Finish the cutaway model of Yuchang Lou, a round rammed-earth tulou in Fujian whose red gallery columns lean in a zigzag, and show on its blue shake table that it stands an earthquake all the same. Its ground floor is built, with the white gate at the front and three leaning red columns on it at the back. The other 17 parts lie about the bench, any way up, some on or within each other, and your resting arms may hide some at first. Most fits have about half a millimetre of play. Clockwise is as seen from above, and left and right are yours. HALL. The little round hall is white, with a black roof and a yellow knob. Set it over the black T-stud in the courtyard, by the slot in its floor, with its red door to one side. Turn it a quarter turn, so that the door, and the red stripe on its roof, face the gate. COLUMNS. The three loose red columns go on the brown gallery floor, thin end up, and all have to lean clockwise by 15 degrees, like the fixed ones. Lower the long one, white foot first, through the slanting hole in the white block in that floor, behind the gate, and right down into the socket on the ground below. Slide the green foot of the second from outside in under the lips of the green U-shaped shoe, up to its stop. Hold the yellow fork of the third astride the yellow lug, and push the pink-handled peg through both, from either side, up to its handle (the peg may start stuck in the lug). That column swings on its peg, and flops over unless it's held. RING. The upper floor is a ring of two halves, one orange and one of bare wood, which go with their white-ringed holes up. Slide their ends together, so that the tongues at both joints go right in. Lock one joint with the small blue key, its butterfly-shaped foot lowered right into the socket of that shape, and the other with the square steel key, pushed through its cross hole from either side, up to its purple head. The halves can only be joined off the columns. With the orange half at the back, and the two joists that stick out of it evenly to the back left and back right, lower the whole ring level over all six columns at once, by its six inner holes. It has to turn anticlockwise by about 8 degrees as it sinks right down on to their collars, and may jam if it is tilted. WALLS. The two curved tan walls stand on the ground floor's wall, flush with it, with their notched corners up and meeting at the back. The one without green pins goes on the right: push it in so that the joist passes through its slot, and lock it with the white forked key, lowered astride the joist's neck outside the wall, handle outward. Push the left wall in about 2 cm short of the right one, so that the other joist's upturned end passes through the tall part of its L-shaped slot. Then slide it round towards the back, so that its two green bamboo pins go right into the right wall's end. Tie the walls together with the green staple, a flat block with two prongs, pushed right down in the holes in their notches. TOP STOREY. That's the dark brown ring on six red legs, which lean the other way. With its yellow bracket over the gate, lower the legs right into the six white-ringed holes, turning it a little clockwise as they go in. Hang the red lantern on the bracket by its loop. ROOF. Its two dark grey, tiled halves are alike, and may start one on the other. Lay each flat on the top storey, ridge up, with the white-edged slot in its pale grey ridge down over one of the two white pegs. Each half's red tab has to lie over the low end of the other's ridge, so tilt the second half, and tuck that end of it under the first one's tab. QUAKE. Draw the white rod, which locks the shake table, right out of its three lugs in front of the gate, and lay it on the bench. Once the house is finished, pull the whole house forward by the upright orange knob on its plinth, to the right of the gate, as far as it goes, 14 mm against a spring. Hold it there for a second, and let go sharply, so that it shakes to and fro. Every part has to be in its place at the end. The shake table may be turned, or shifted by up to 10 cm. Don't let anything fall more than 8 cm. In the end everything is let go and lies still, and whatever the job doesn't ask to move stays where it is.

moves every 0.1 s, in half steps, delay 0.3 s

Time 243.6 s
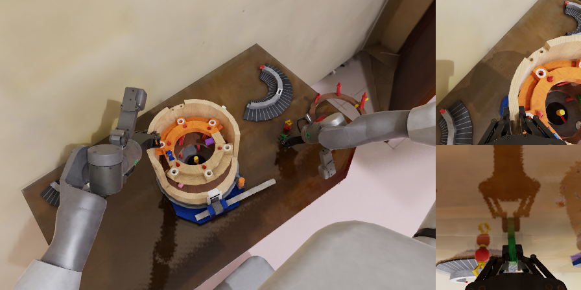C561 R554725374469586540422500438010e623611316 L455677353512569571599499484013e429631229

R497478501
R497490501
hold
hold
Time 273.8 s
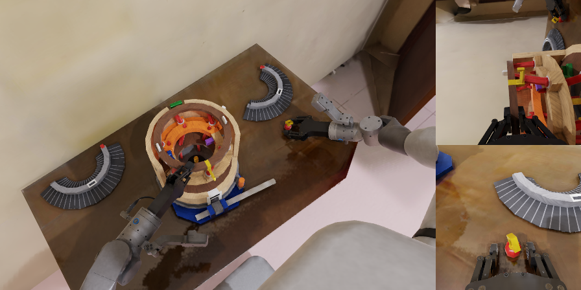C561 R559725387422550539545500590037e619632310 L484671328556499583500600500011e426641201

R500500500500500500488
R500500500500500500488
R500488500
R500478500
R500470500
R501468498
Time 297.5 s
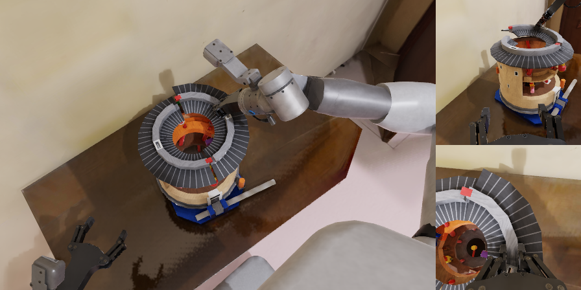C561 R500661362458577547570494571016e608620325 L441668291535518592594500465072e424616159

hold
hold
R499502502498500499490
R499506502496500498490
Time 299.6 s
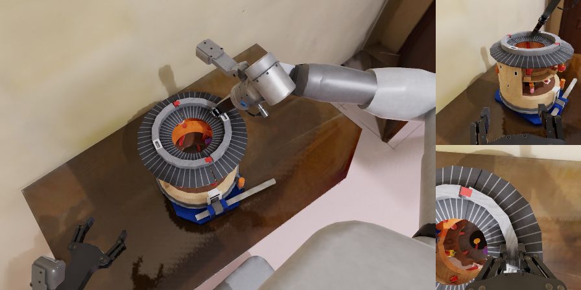C561 R499666363463586536570500572016e603616329 L441668291535518592594500465072e424616159

hold
hold
R501502498501500498514
R501502498501500498509
R501502498500500500506
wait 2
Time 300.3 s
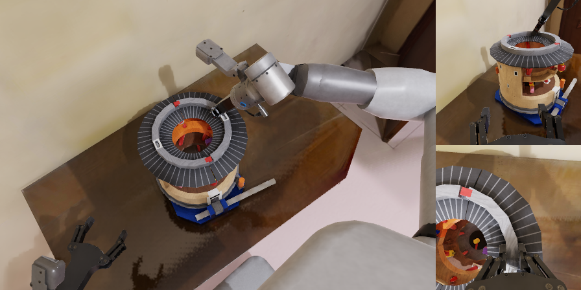C561 R499666363463586536570499571020e603616329 L441668291535518592594500465072e424616159

hold
R503492499
R504486497
R507466495
R509448491
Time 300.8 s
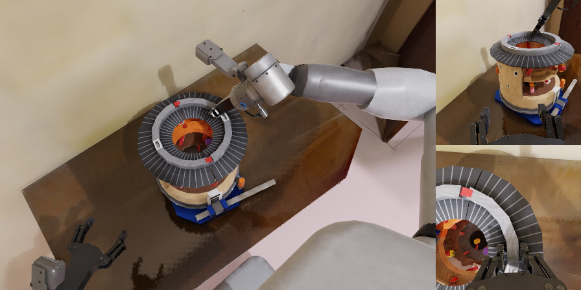C561 R499666363463586536570500571024e603616329 L441668291535518592594500465072e424616159

R517436488502492501514e526458497
R524434483502484501514e538450490
R541450480504470502510
R551468472503456504500
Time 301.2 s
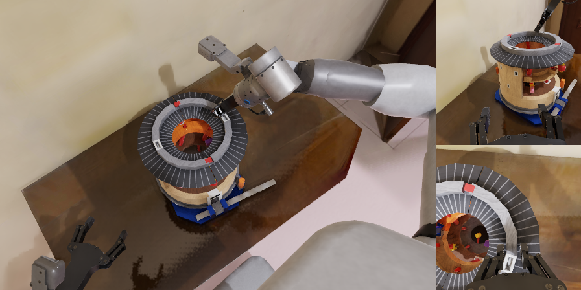C561 R501661360464587535569500572026e605613329 L441668291535518592594500465072e424616159

R557486474502458501500
R552498476501464498500
R547502476500466500500
R547502476500466500500
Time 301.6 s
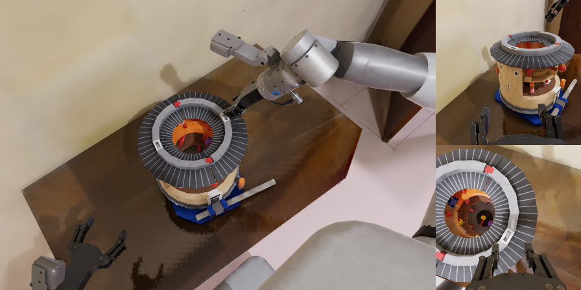C561 R509653355455586525549500587037e616604323 L441668291535518592594500465072e424616159

R559516471503454499500
R571532459500444500500
R580566454499440497500e536450449
R583592458498444495500e521460466
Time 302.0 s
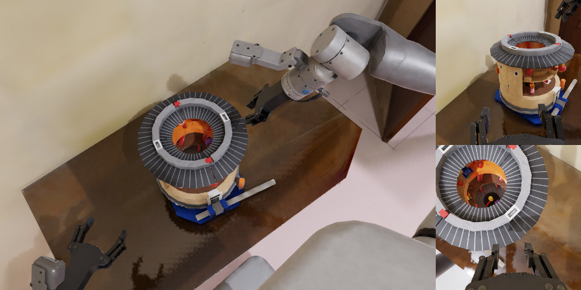C561 R518653350450585513525499597037e626597314 L441668291535518592594500465072e424616159

R569618467498458495500
R552630474499464497500
R541634475496470498500
R530630479496476498500
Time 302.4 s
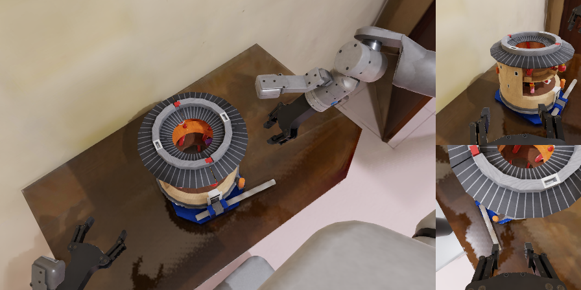C561 R531667342448585494485498599037e632590307 L441668291535518592594500465072e424616159

R519616483498482499500
R512602484498486499500
R505584489498490499500
R500572491498492499500
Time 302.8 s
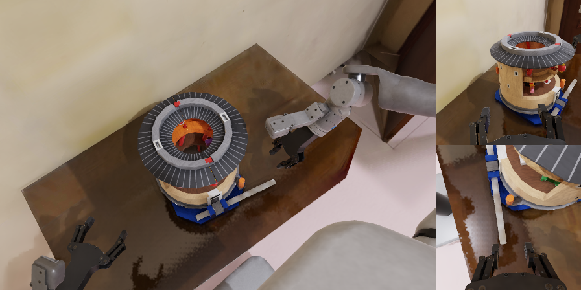C561 R539693338451586483464498593037e629595311 L441668291535518592594500465072e424616159

R494552495
R490538493
R492518498
R497504501
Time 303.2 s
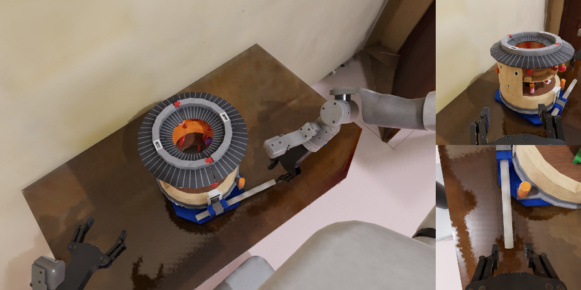C561 R540710335453586479457499590037e625604315 L441668291535518592594500465072e424616159

R498498504
R498498504
R498498504
R498498504
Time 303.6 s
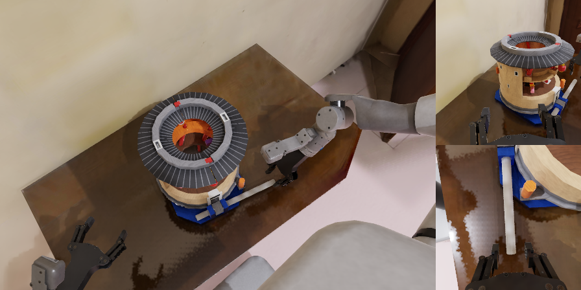C561 R539713334453586478457500590037e624607317 L441668291535518592594500465072e424616159

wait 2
R494510499499498502500
R489522495
R485532490
R482538487
R486532489
R491524491
R498512495
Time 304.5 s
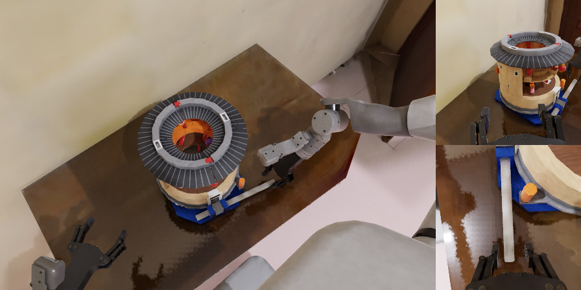C561 R536717334452585478456499590037e622610318 L441668291535518592594500465072e424616159

R502506496
R501502498500500500469
R501502498500500500469
R501502498500500500480
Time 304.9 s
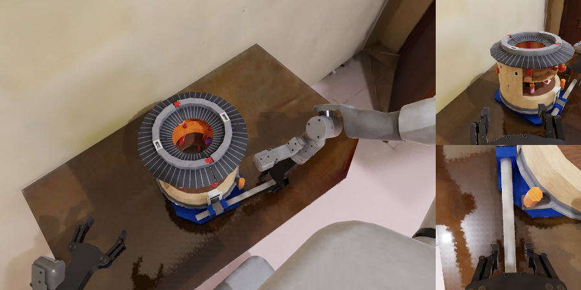C561 R534721333452585478456499590037e620613318 L441668291535518592594500465072e424616159

R502502501501500498493
R502502501501500498493
R502500501500500500493
hold
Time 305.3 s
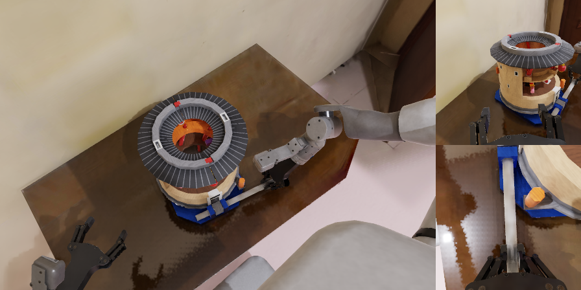C561 R534721332453585477456499590015e620613318 L441668291535518592594500465072e424616159

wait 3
R507500503
R516500508
R529502514
R538502518
R543502521
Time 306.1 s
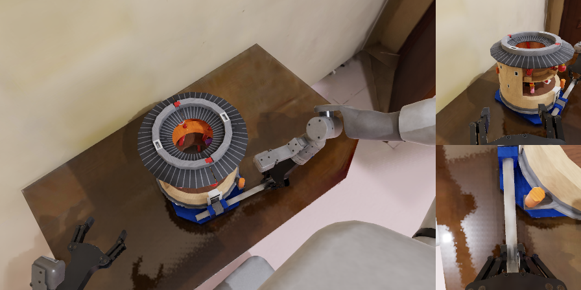C561 R535721332452585477456499590015e620613318 L441668291535518592594500465072e424616159

R545502522
R543502521
R544502519
R544502519
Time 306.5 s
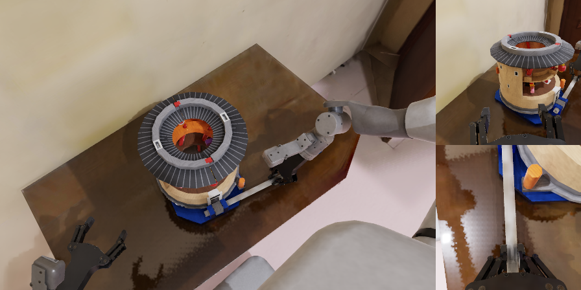C561 R541721336452585477455499589015e622611318 L441668291535518592594500465072e424616159

R541502517
R537500516
R535500515
R528500511
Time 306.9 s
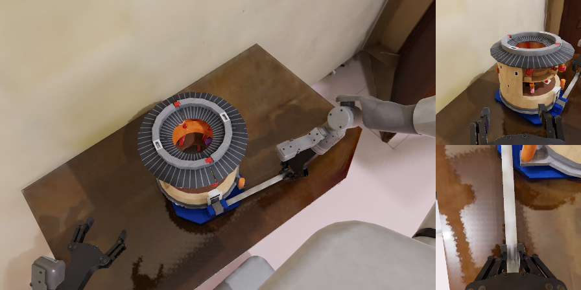C561 R550721340453585478456499590015e623609317 L441668291535518592594500465072e424616159

R522500509
R513500502
R504500497
R498498495
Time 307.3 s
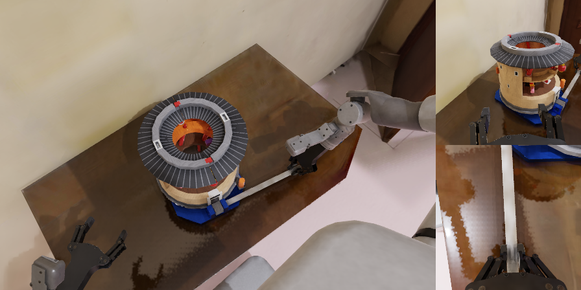C561 R556722344453585478456499590015e624608316 L441668291535518592594500465072e424616159

R498498495
R498498495
R498498495
R498500495
R497500496
hold
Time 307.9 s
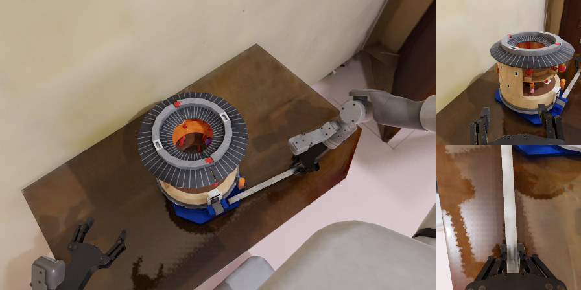C561 R558722344453585478456499590015e624607316 L441668291535518592594500465072e424616159

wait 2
R512500497
R526500497
R523498476
R513498455502502496490
R506508452
R506520465
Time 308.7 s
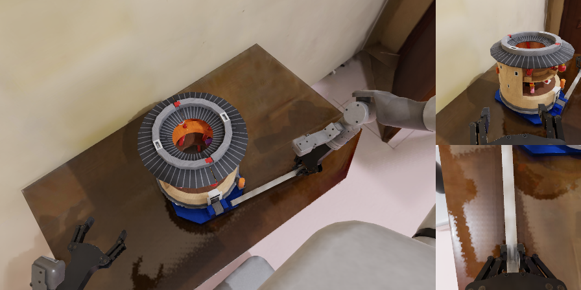C561 R560721343452585477456499590015e625606316 L441668291535518592594500465072e424616159

R504532482
R503538493
R504524502
R503510504
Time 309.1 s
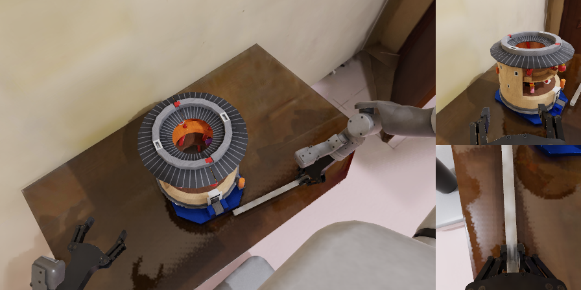C561 R561723335453586478456499590015e626604314 L441668291535518592594500465072e424616159

R505508503
R505508503
R505508503
R507508503
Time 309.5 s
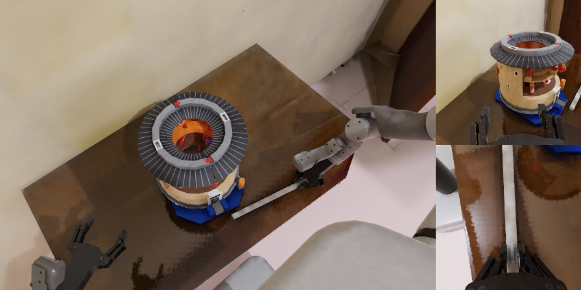C561 R560726334452585477456499590015e625606315 L441668291535518592594500465072e424616159

R507508503
R505508503
R505508503
R507508503
R507508503
R505508503
R505508503
R507508503501502498514
R507508503501502498512
R506508501501500498509
R504502502
R503502504
R503502504
R505496503
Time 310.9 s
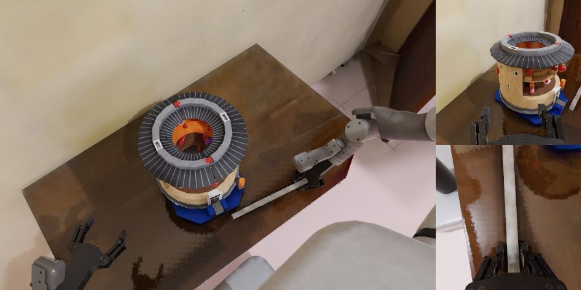C561 R561727334453585478456499590025e625606315 L441668291535518592594500465072e424616159

R509488504
R514468507
R514452507
R503444508502506505509
R494444504503512508509
R475458492504522515506
R459470483505532522500
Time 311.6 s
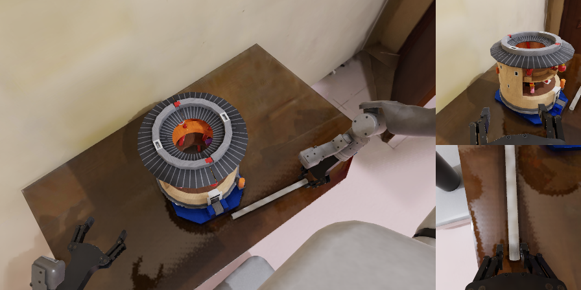C561 R564721335453586478457499590027e627601313 L441668291535518592594500465072e424616159

R449484467503544530500
R440490462505554536500
R439496455504564542500
R438496454504570546500
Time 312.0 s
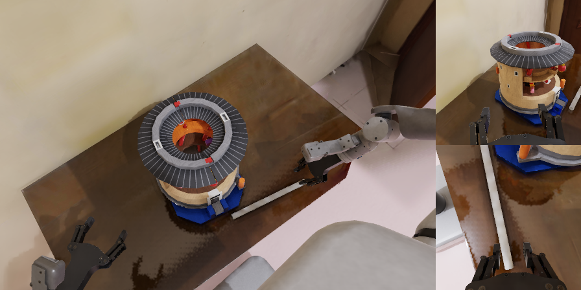C561 R557713335438578493477490597033e629594311 L441668291535518592594500465072e424616159

R441500452502570546500
R439498451502566546500
R436500454502558541500
R435502460502550537500e472646457
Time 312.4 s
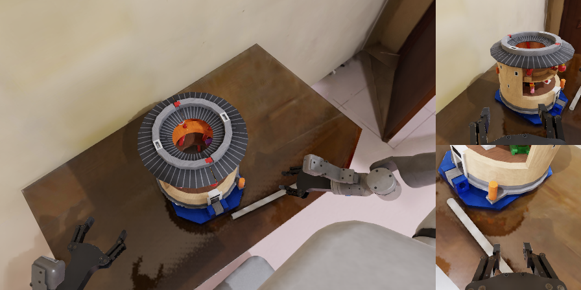C561 R544710331423554534530483594033e628602312 L441668291535518592594500465072e424616159

R436504480502540528500e474624448
R442510496501534521500
R455508511501520512500
R466508519499508506500
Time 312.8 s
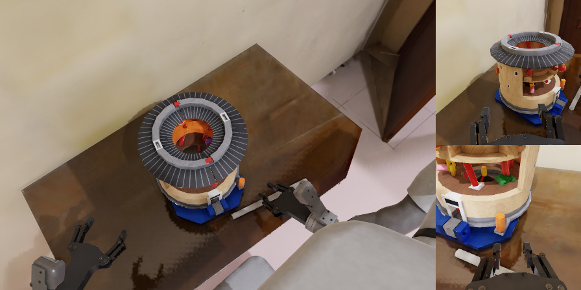C561 R531709324431531566568494574033e622629309 L441668291535518592594500465072e424616159

R485504517e500512487
R494498508e507506486
R504502502
hold
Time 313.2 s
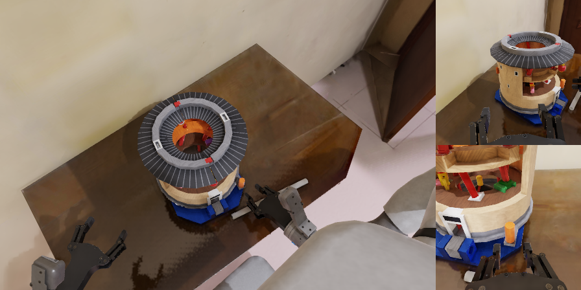C561 R522711326438526574576500565033e617641304 L441668291535518592594500465072e424616159

hold
hold
R492500512
R482502523
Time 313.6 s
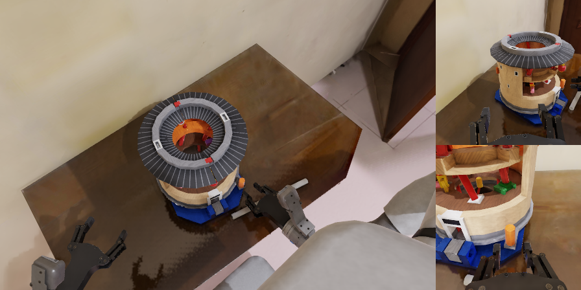C561 R522711326438526574577500564033e618642302 L441668291535518592594500465072e424616159

R474504532
R470506534
R477504529e495512493
R484502523e498510490
R497504512
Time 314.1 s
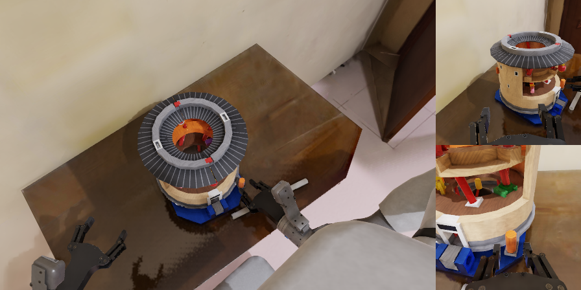C561 R519712330438526574576500564033e616643303 L441668291535518592594500465072e424616159

R500502504
R500502500500500500467
R500502500500500500467
R500502500500500500479
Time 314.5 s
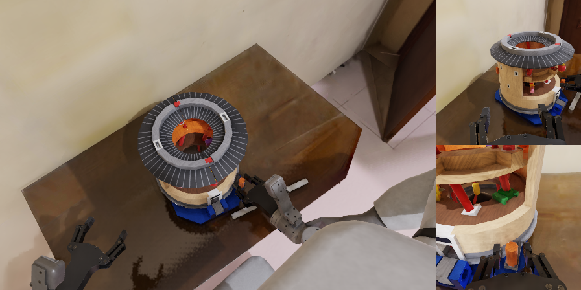C561 R516712334438525574577500564033e615644302 L441668291535518592594500465072e424616159

R502500501500500500484
R502500501500500500484
R500500500500500500484
hold
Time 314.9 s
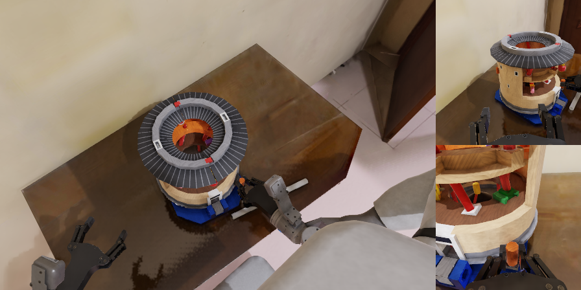C561 R516712334438525574576500565017e615644302 L441668291535518592594500465072e424616159

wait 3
R502500496
R503500493
R505500489
R506500487
R508500488
R508502488
R507502490
R507500490
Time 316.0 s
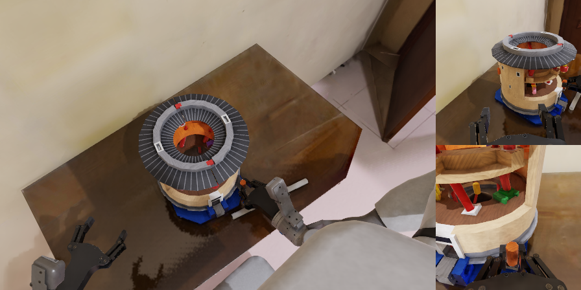C561 R516712332437525574576500565017e616644301 L441668291535518592594500465072e424616159

R503500493e508502488
R504502497e508502488
R504502497
R502500496
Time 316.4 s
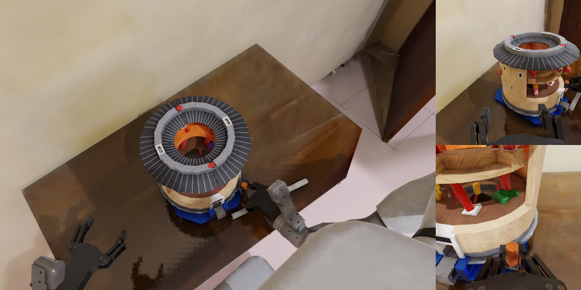C561 R517712330437525574576500565017e616644301 L441668291535518592594500465072e424616159

R502500496
R504502497
R504502497
R502500496
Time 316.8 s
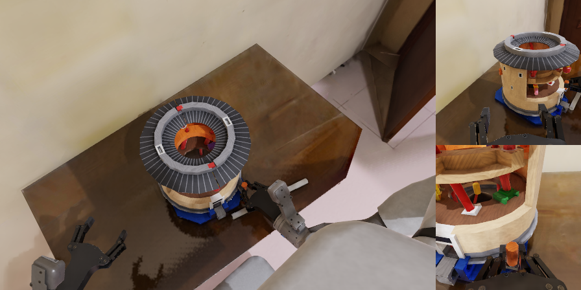C561 R517712330437525574576500565017e617645299 L441668291535518592594500465072e424616159

R502500496
R504502497
R504502497
R502500496
R502500496
R504502497
R504502497
R502500496
R502500496
R504502497
R504502497
R502500496
R502500496
R504502497
R504502497
R502500496
R502500496
R504502497
R504502497501500498519
R502500496501500498519
R502502496500500500516
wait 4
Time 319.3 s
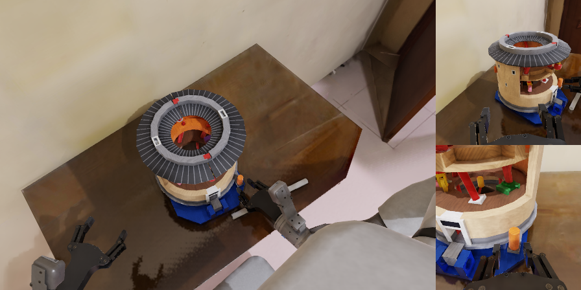C561 R518713330438525574577499564034e617645299 L441668291535518592594500465072e424616159

hold
hold
hold
hold
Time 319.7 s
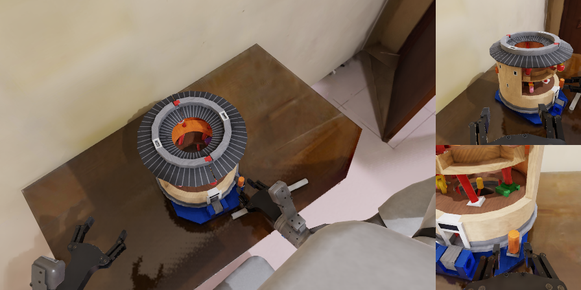C561 R518713330438525574576499564034e617645299 L441668291535518592594500465072e424616159

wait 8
R511494486
R522490473
R533488463498498499538
R537484460498498499538
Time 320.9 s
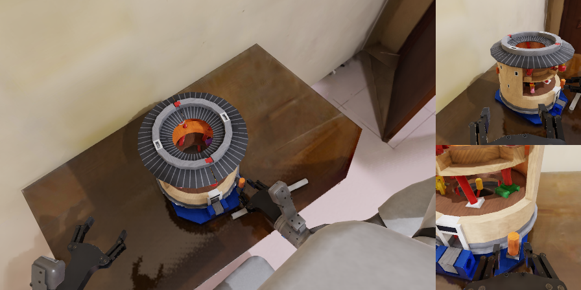C561 R518712330438525574576499565034e617644299 L441668291535518592594500465072e424616159

R541480480498494499526e537462493
R542474500498488499508e539446506
R549464537502478501500
R550458557502470501500
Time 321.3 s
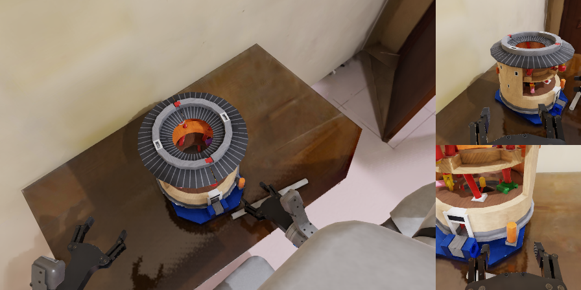C561 R524710323436525573575499566068e621640299 L441668291535518592594500465072e424616159

R544460566503470499500
R531462559504470500500
R530466557504470502500
R532470558504470500500
